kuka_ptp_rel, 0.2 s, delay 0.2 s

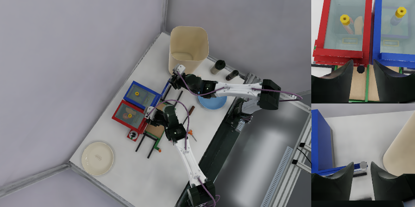R joints 17 101 65 10 19 9, 493 -213 154, 91 -8 -40, -9 -100 0, 33. L joints -38 119 97 -20 -39 -30, 482 47 147, 84 15 -52, 17 -98 0, 40. Camera 405 95 986, 10 -15 -98, -84 -54 0

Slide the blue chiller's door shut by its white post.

R: PTP_REL {A1 0.01, A2 0.30, A3 0.38, A4 -0.12, A5 0.14, A6 0.03}
R: GRIP(6.1)
L: PTP_REL {A1 0.05, A2 -0.04, A3 -0.14, A4 0.14, A5 0.04, A6 0.05}
L: GRIP(41.8)
